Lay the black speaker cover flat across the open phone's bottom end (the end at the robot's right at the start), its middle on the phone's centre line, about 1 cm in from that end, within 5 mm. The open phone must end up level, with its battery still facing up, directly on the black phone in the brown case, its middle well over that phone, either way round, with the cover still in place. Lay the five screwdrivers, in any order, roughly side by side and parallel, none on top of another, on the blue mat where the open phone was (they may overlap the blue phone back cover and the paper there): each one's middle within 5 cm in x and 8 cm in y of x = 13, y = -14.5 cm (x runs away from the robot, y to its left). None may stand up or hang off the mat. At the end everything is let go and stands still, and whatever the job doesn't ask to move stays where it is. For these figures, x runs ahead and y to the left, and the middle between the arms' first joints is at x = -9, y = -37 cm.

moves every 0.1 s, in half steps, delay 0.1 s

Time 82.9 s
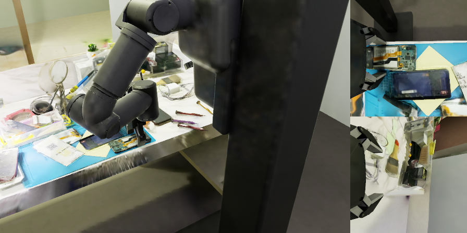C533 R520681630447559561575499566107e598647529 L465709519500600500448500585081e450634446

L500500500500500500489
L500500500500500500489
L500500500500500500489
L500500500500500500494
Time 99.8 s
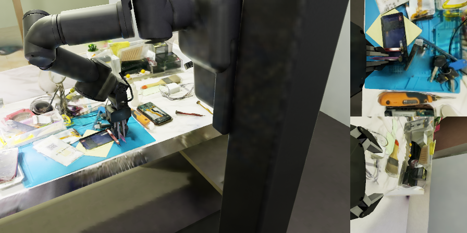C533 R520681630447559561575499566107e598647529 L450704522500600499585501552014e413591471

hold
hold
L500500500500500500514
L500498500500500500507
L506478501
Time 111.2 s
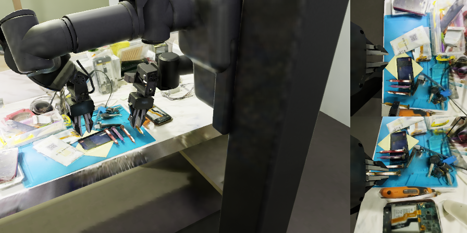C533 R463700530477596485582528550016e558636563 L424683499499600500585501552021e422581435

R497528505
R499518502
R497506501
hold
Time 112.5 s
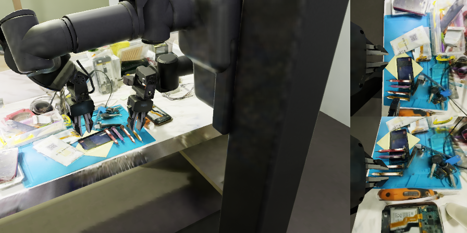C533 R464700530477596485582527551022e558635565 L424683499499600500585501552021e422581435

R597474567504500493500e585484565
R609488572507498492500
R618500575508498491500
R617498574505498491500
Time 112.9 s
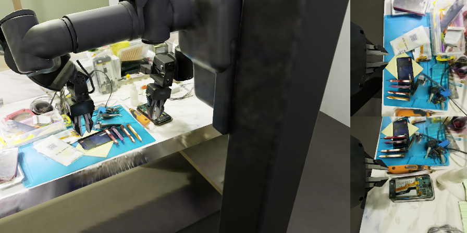C533 R484695544482598489582521552022e575632576 L424683499499600500585501552021e422581435

R617498574505500491500
R616498576508500491500
R617498574506498490500
R617498574506498490500
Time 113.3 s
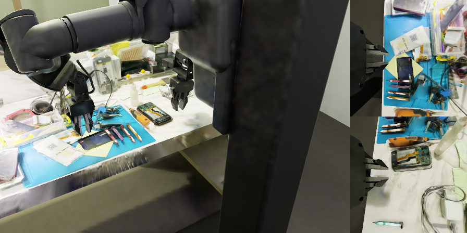C533 R508695559489599493583513554022e595625584 L424683499499600500585501552021e422581435

R614498579508500491500
R614498575505500491500
R600502567505500491500
R586508559508500491500
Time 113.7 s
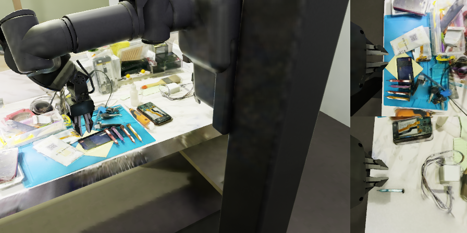C533 R531695573496600496583506556022e612614587 L424683499499600500585501552021e422581435

R556514539506500494500
R537518524503500495500
R520518509
R510516503
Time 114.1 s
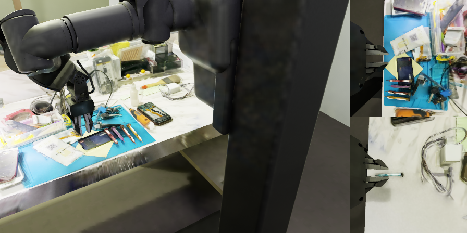C533 R541698581499600500583501556022e618609587 L424683499499600500585501552021e422581435

R504510500
R501504498
hold
hold
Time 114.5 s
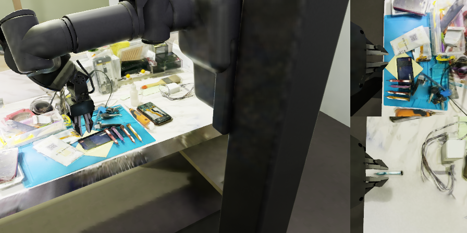C533 R542700581500600500583500556022e618609587 L424683499499600500585501552021e422581435

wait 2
R501516498500500500506
R499530497500498500506
R500532496498498499505
R502528497
R503520499
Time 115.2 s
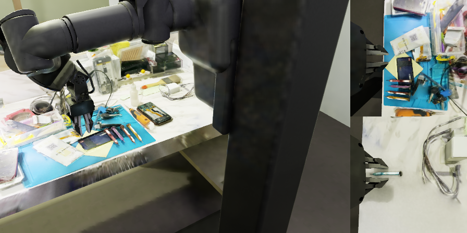C533 R542705581500600500582500557028e616611586 L424683499499600500585501552021e422581435

R501514498
R500506500
hold
hold
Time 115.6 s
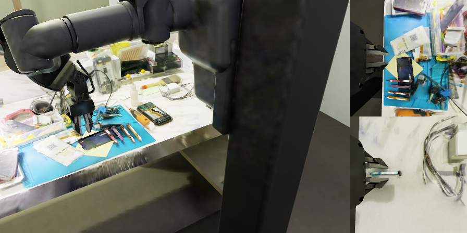C533 R542707581500600499582500557028e616612586 L424683499499600500585501552021e422581435

hold
R500500500500500500492
R500500500500500500492
R500500500500500500484
R500500500500500500486
R500500500500500500489
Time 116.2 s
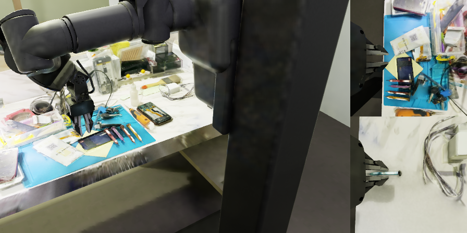C533 R542707581500600499582500557016e616612586 L424683499499600500585501552021e422581435

R500500500500500500490
R500500500500500500494
R500500500500500500494
R498478499500500500494
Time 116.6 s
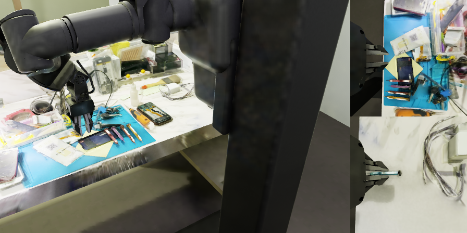C533 R542707581500600499582500557015e616612586 L424683499499600500585501552021e422581435

R497456498
R466438483
R438432467501502503490
R400456440498502508490
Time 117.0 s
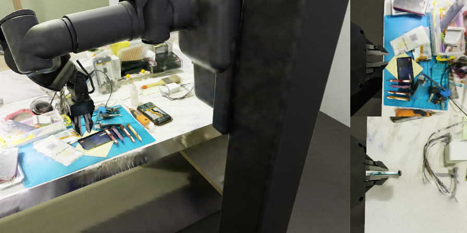C533 R539698578502600499583499556015e615612587 L424683499499600500585501552021e422581435

R384482429497502510490
R380496420496500507490
R386500421495500504490
R382500421494502506490
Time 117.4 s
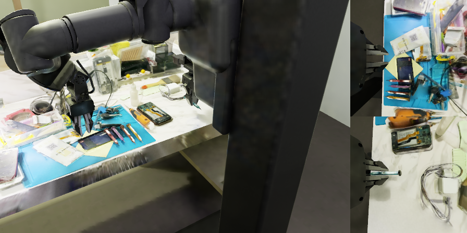C533 R516694564497600498583504555014e599622585 L424683499499600500585501552021e422581435

R384500422496502507490
R385500423496502507490e388526475
R385500423497502505490e384514473
R383498426497502505490
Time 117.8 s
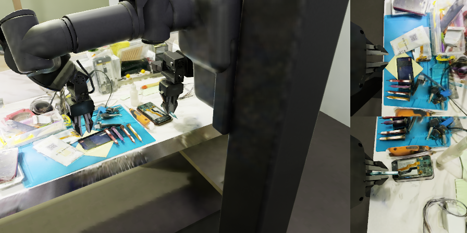C533 R493695548492600495584510553014e578630579 L424683499499600500585501552021e422581435

R384500424497502505490
R408522440498502503490
R428542452498500503490
R464550479e455492481
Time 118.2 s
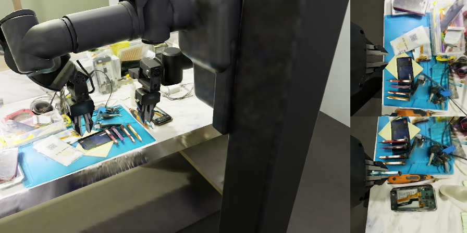C533 R472697534488599493584514552014e558632571 L424683499499600500585501552021e422581435

R487544490e473490494
R497528505
R499516502
R498506499
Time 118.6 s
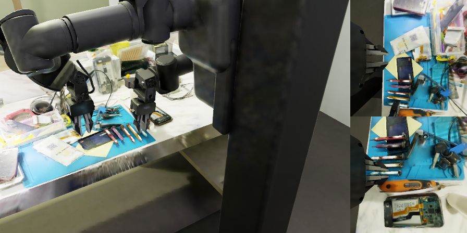C533 R469705532488599493584514552014e552631568 L424683499499600500585501552021e422581435

hold
hold
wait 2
R500498500500500500514
R500498500500500500508
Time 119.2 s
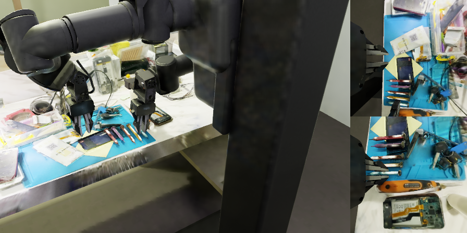C533 R468706532488599493584514552015e552631568 L424683499499600500585501552021e422581435

R505480503500500500506
R508460507
R526438522501502498500
R545426535502502497500e533474556
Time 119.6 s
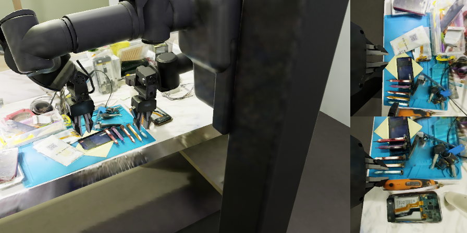C533 R471700533489599493584513552022e554630571 L424683499499600500585501552021e422581435

R563436550506500494500e546466568
R577448563509498492500
R571466553506500490500
R557474542505500491500
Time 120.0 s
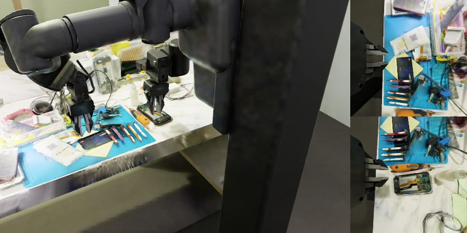C533 R484689542495600496585506553022e563625581 L424683499499600500585501552021e422581435

R535482527506500494500e510464538
R524490518506500494500e495458536
R511494513505498496500
R505498507
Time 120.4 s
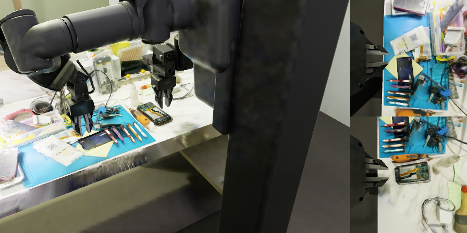C533 R491686547500600500585500553022e566620588 L424683499499600500585501552021e422581435

hold
hold
hold
hold
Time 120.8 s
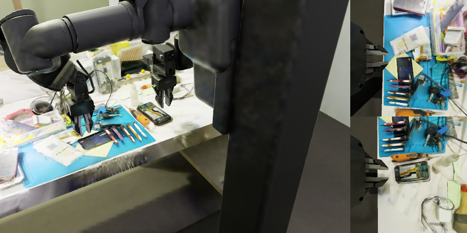C533 R491686548500600500585500553022e566619588 L424683499499600500585501552021e422581435

hold
hold
hold
hold
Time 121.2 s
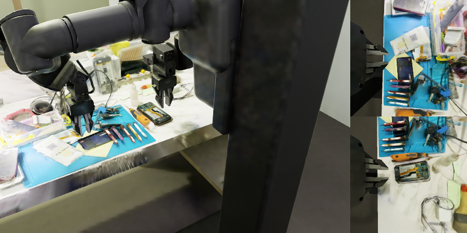C533 R491686548500600500585500553022e566619588 L424683499499600500585501552021e422581435

hold
hold
hold
hold
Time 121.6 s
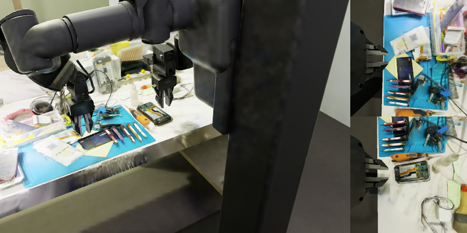C533 R491686548500600500585500553022e566619588 L424683499499600500585501552021e422581435

done
